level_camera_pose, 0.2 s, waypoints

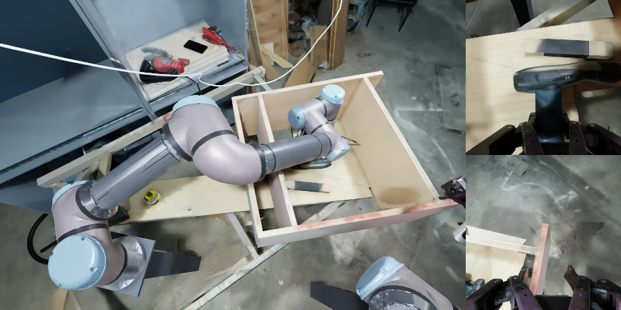R 517 620 124, 22 96 15, 32 7 -94, 64. L 297 918 454, 3 98 -19, -100 4 4, 43. Camera 966, -7 90 43, 100 8 0
R629655281522596515532507406064 L574729363503598481400504504043

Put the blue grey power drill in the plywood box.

R629655281522596515532507406063 L572739364499598480400499504003
